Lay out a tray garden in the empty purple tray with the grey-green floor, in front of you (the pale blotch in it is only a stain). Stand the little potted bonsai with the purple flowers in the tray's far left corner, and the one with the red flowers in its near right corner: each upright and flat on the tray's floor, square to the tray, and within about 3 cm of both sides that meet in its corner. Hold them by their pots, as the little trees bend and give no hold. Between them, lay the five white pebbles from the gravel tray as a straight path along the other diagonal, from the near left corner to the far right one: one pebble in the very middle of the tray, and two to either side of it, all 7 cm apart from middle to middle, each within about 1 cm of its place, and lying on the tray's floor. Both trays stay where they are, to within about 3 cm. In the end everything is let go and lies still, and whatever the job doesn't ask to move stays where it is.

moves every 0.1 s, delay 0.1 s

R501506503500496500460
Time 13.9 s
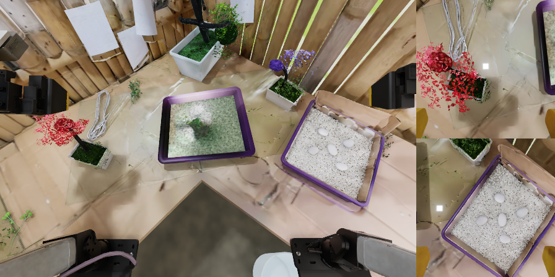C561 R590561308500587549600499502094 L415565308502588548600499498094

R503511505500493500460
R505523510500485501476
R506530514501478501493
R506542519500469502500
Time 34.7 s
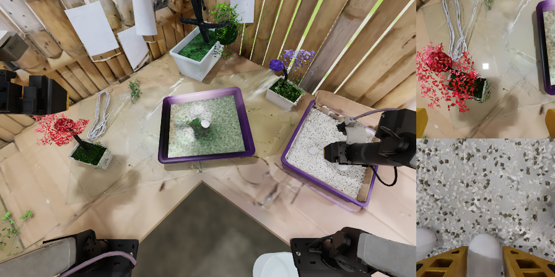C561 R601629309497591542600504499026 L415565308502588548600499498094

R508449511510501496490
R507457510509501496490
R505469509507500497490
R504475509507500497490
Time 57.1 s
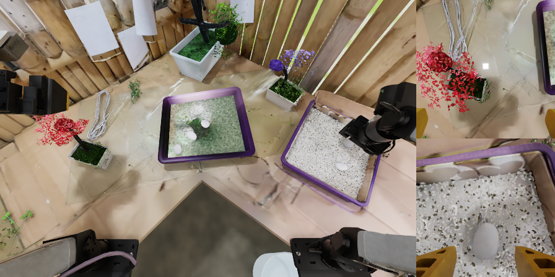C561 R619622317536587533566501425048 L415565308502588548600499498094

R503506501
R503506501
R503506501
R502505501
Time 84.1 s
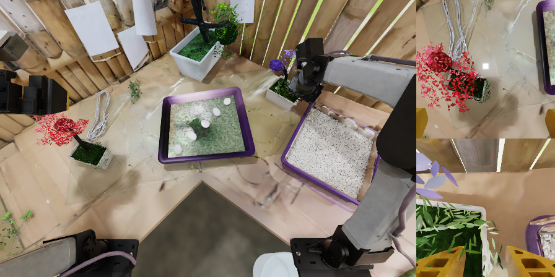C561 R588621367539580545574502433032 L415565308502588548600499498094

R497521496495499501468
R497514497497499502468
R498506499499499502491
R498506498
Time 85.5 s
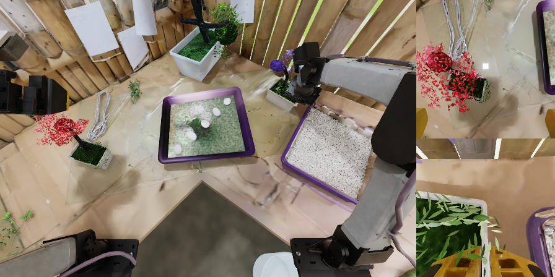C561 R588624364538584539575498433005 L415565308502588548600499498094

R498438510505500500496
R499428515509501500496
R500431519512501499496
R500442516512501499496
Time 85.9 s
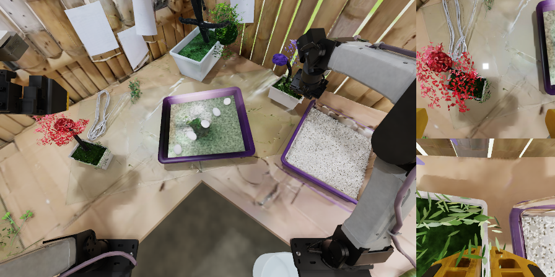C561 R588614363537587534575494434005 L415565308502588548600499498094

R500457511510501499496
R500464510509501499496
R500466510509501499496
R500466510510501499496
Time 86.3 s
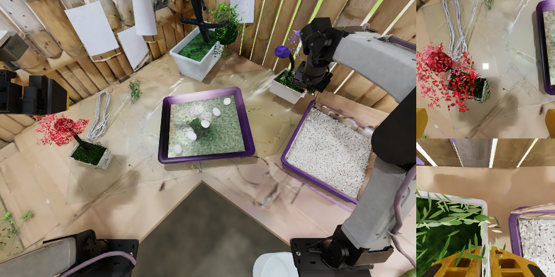C561 R587610364537586535575494434005 L415565308502588548600499498094

R500468510509501499496
R500468509509501499496
R501471508508501499496
R502478504506501499496
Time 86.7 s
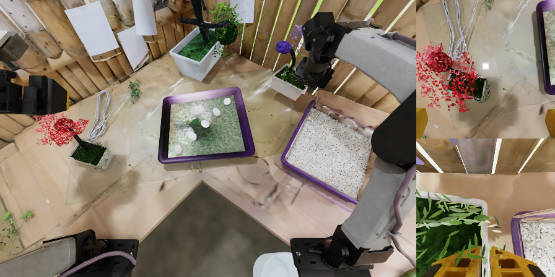C561 R587607365536585537575497434005 L415565308502588548600499498094

R502483502505501499496
R502485500504501499496
R502487500503501499496
R501492501
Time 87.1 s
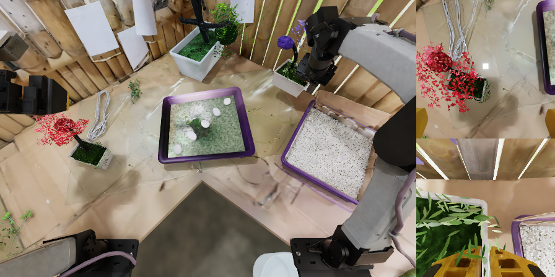C561 R588603366537584540575499434005 L415565308502588548600499498094

R501498501
R500502499
R500503499
R500503499
R500503499
R500503499
R500503499
R500503499
R500503499
R500503499
R491503498499498500496
R483503497500496500496
R466503495500491500496
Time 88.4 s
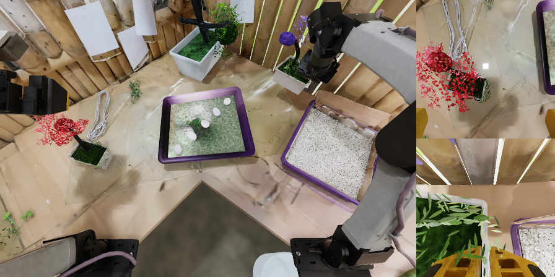C561 R588601366538583542575500433005 L415565308502588548600499498094

R449503493499486500496
R436501492499481500496
R430501491500479500496
R429503490499478500496
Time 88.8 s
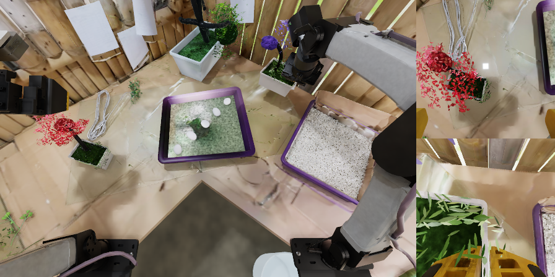C561 R572601365532583546583499444005 L415565308502588548600499498094

R429504489499478500496
R429505490498477501496
R429506489498477501496
R428505490498477501496
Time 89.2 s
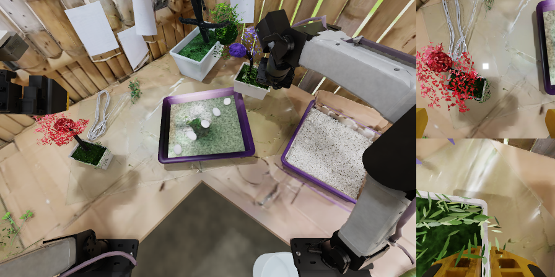C561 R549601361522582553593499463005 L415565308502588548600499498094

R426505492499477501496
R424504494499477501496
R423509496498477501496
R423517495496476499496
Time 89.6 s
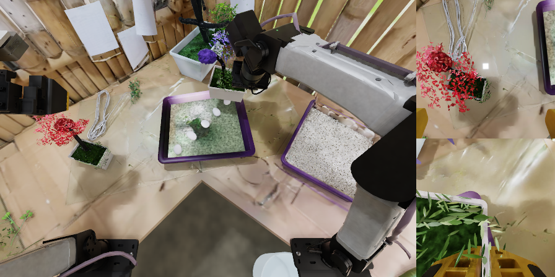C561 R527597358508581558599501485005 L415565308502588548600499498094

R424521493495476498496
R429521493495477498496
R433518493496479499496
R448516495496483499496
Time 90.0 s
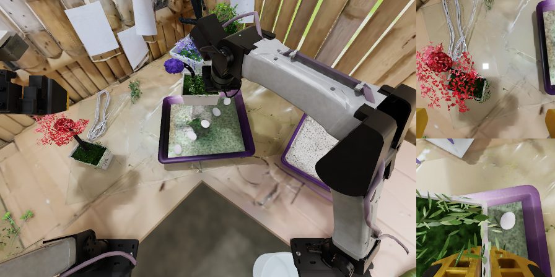C561 R505598355497581558600500506005 L415565308502588548600499498094

R460517496497486499496
R475518498497490499496
R485518499496493499496
R488518499496495499496
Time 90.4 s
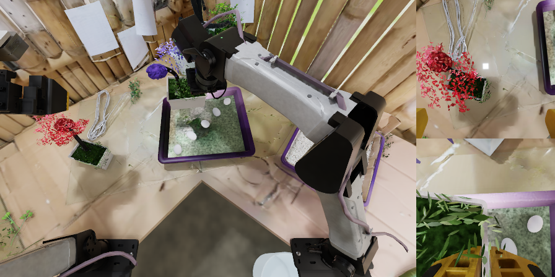C561 R495598354491581558599499517005 L415565308502588548600499498094

R489518499496496500496
R489519499496496500496
R490520499496496499496
R491517499497496499496
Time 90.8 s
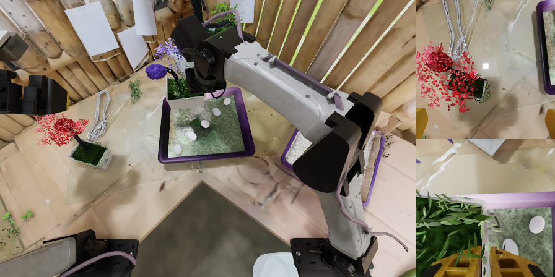C561 R494599354490582557598500518005 L415565308502588548600499498094

R493510498498497500496
R495502499
R497498500
R499498501
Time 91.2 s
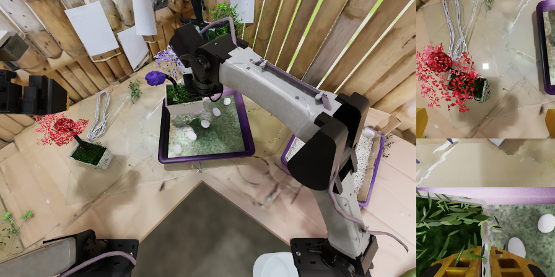C561 R493603354489584554598499521005 L415565308502588548600499498094

R500498501
hold
hold
hold
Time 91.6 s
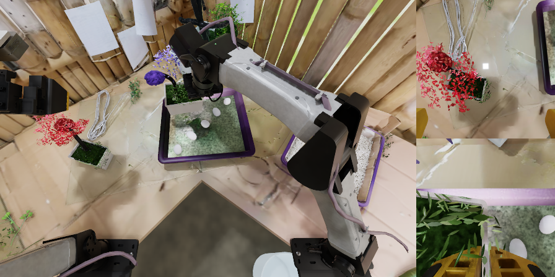C561 R492603354489583554598500521005 L415565308502588548600499498094

R500505500
R500511501
R501522499
R503532496497500497496
R504530495497500497496
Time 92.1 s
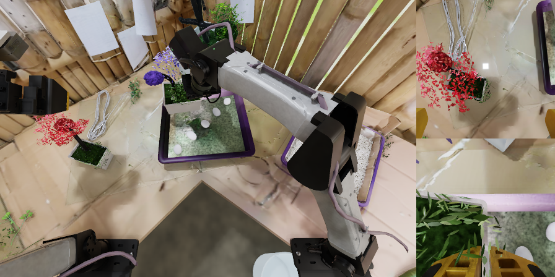C561 R491606356487582556598501521005 L415565308502588548600499498094

R504523495
R505521495
R505519494
R505516494
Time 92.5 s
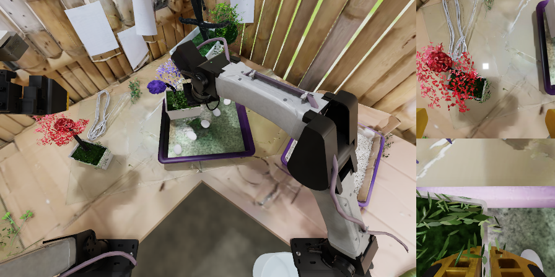C561 R491612356488582555598501521005 L415565308502588548600499498094

R505514494
R505509494
R505505495
R506504494
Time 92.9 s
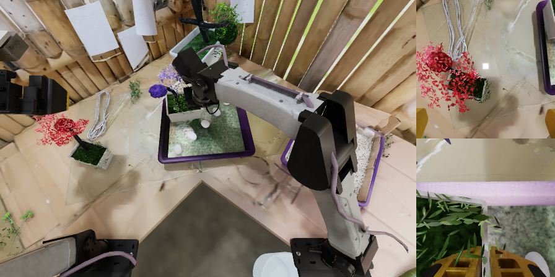C561 R491616356488582555598501521005 L415565308502588548600499498094

R506504494
R506504494
R506504494
R506504494
R505504495
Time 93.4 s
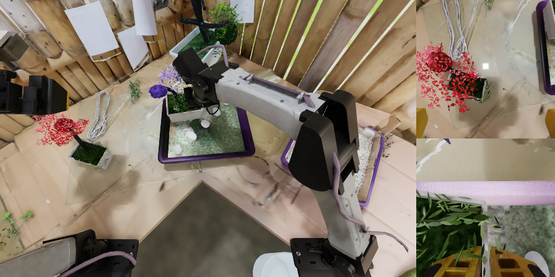C561 R491616355487582555598501521005 L415565308502588548600499498094

R503504497
R502503498
R502503498
R502503498
R502503498
R502503498
R501503499
R501502499
R501502500
R501502500
R501502500
R501502500
R501502500
R501502500
R501502500
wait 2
R501503500 L499507498500501500460
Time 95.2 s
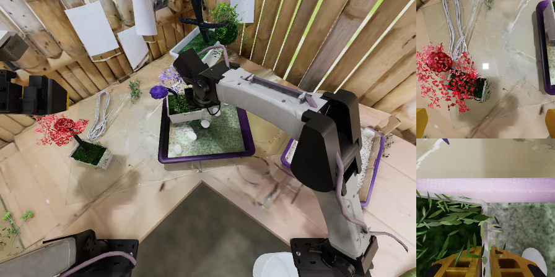C561 R491616355488583555598500521005 L415565308502588548600499498094

R502503500 L499514496500502500460
R503504500 L498529491500504500468
R503506500 L497539487500505500486
R503506501 L495553482499507500494
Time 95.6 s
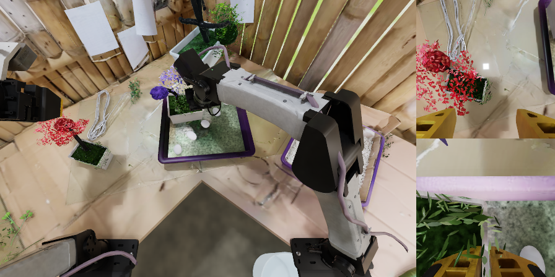C561 R492616354488583555598500521005 L414571307502588548600500496044

R502506501 L495562480499509500500
R501506502500500500528 L496567478498511499500
R501506502500500500528 L497568478499512499500
R500498503500501500518 L499559481500511499500
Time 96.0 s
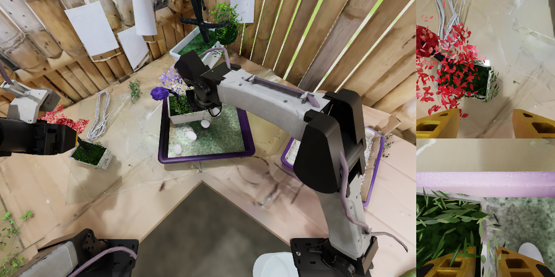C561 R493617354489583554598500521014 L412589302504588547600500492042

R498490504 L500551483500511499500
R497484505 L501535488500509499500
R495479507502501503500 L502525491500508499500
R499471509504501504500 L502513495501506500500
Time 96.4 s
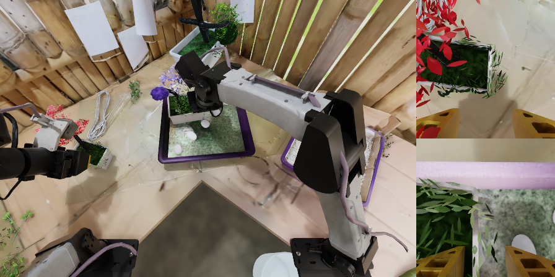C561 R495618352493586551598496521032 L410608296508589545599499483042

R502463511505502505500 L502507497502504500500
R515454507505502505500 L502503499
R524441506506503507500 L502503499
R542432498507504507540 L502503499
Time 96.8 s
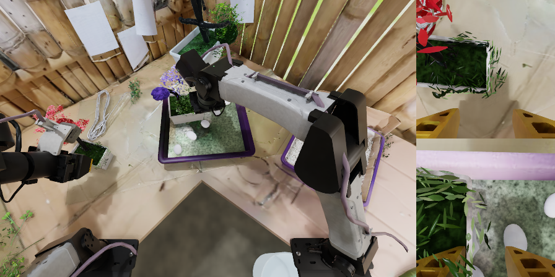C561 R497617350495587548598494521032 L411610295509589546598500480042

R555431489507504507540 L502503498
R559439480505503506540 L501502499
R558446475504502505523
R558453472503502504511
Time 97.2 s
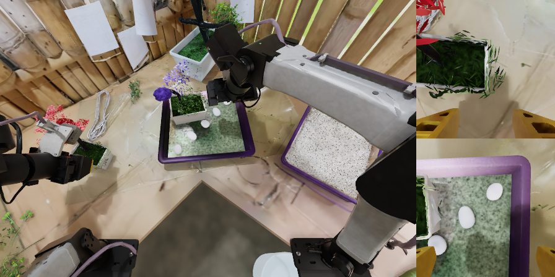C561 R518599344496586550599496514088 L411610295510588546598500479042

R558455471503502504500
R558455472504502504500
R558455473504501504500
R558456472504501504500
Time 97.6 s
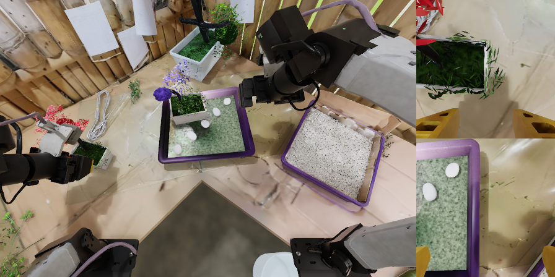C561 R540588332499587549599496510093 L411610295511588546598499479042

R557458472504501503500
R556459472504500503500
R556459472504499503500
R555460472503499503500
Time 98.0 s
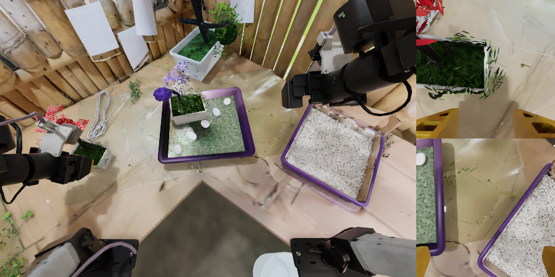C561 R563578321501588547600497504093 L411610295511588546598499479042

R553459473504498503500
R545457481507496503500
R538455485510495502500
R525461491510494501500
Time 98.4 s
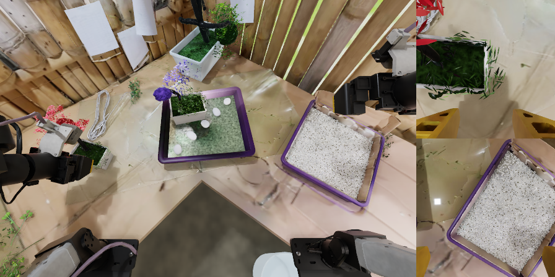C561 R584571310503591542600498497093 L411610295511588546598499479042

R516467496510494501500
R506473502509494501500
R500477505509495501500
R497479507509496501500
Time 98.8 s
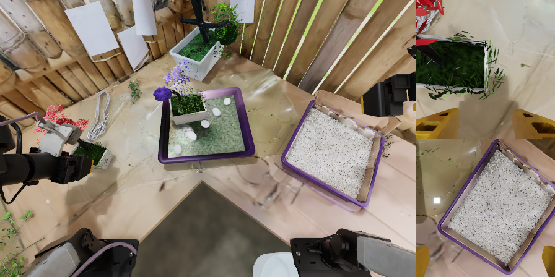C561 R590567306502591542600498500093 L411610295511588546598499479042

R498480507508498501500
R499480507508499501500
R500480507508499500500
R500486506506499500500
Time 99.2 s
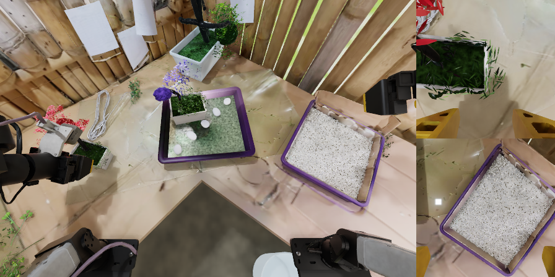C561 R590564306500589545600499502093 L411610295511588546598499479042

R500492504504500500500
R500495503
R500497502
R500498501
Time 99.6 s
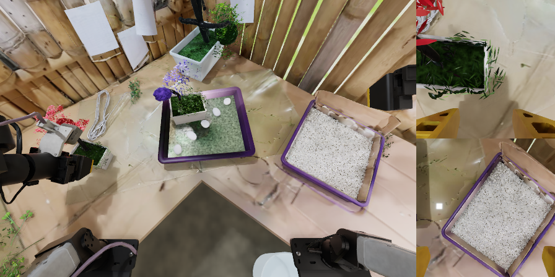C561 R590562307500588548600499503093 L411610295511588546598499479042

hold
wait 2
L501505505
L502511509
L506521516498499499500
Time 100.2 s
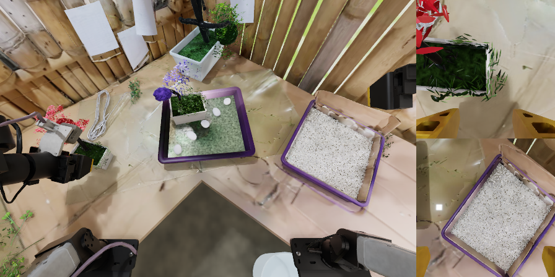C561 R590562308500587549600499503093 L411610296510588547598500479042

L509530520497498498500
L509531517496498498500
L508528511495497498500
L506523506496498499500
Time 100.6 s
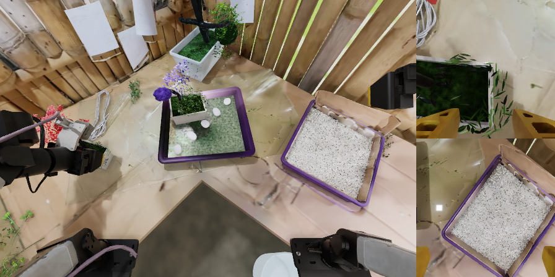C561 R590562308500587549600499502093 L412619303510587548598500479042

L505521503497498500500
L504520500
L504519500
L503513499
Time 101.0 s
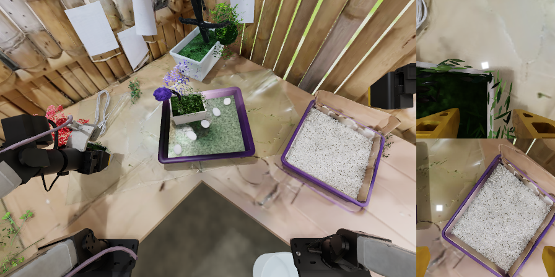C561 R590562308500587549600499502093 L412625305509587548598500481042

L504507498
L503503499
L503503500
L503503500
L503503500
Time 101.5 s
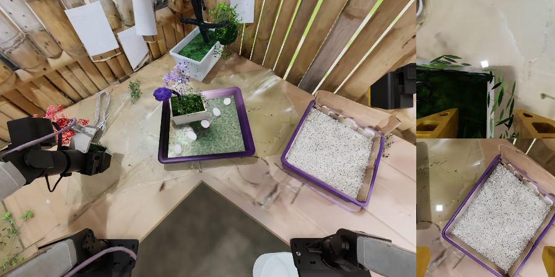C561 R590562308500587549600499502093 L412627305509588547598500481042

L503502500499501500460
L502501500499500500460
L501501500499500500485
L500502499
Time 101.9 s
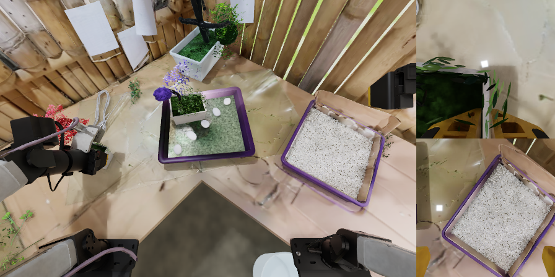C561 R590562308500587549600499502093 L413627305509588547598500481006

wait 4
L499496499
L498491500
L498482501
L497475503
L497462506504500500496
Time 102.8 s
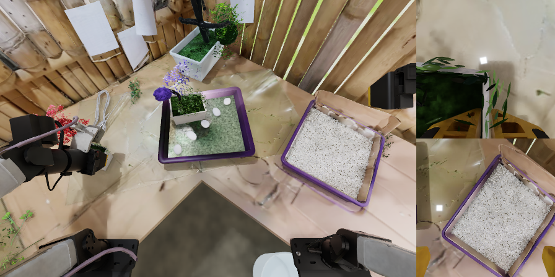C561 R590562308500587549600499502093 L413626304510590543598498481006

L496449509506500501496
L495438514509501502496
L494431519513501503496
L494440518513501503496
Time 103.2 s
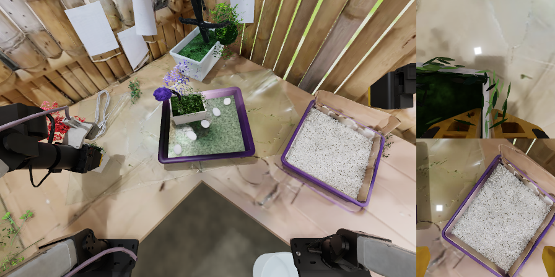C561 R590562308500587549600499502093 L414620301512592536598494482006

L495451514511501503496
L496464511510501502496
L497472510510501502496
L497476509509501502496
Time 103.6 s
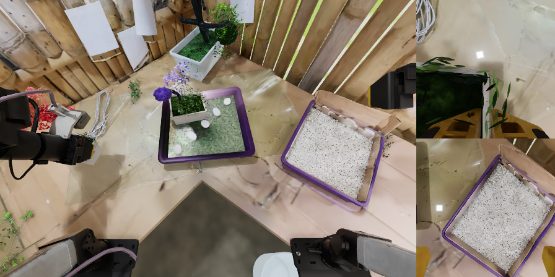C561 R590562308500587549600499502093 L414609303511591539598496482006

L497476509509501502496
L497476509509501502496
L497476509509501502496
L497480507508501502496
L498487504505501501496
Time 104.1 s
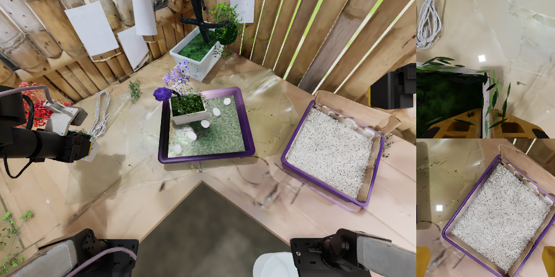C561 R590562308500587549600499502093 L413606305510590543598498482006

L499495502
hold
hold
hold
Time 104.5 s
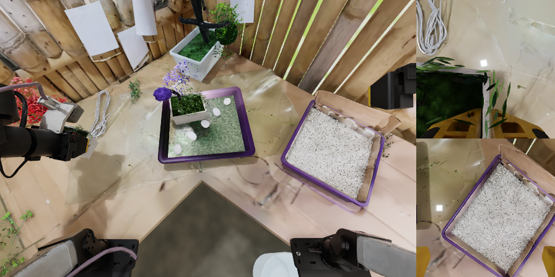C561 R590562308500587549600499502093 L413603305510588546598499481006

hold
L507500498500502500496
L514500496500504500496
L531500490500509500496
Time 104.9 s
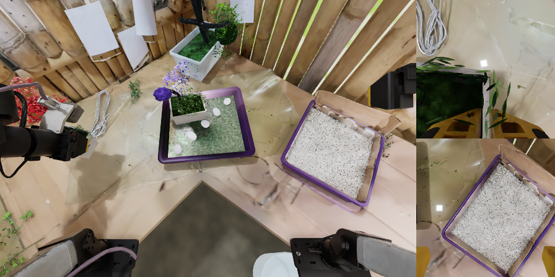C561 R590562308500587549600499502093 L413603305510588546598499481006

L546501484500513500496
L556505478498515500496
L559512472496515500496
L560517470494514500496
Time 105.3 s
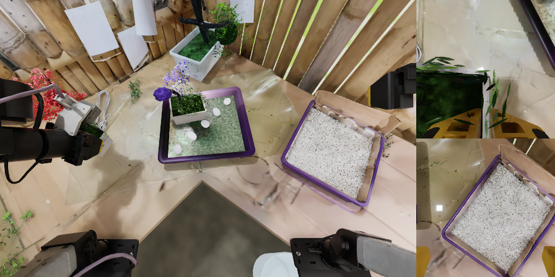C561 R590561308500587549600499502093 L429598303519586548593501462006

L558518470493513501496
L556518472494512502496
L555518474494511503496
L555517480495511503496
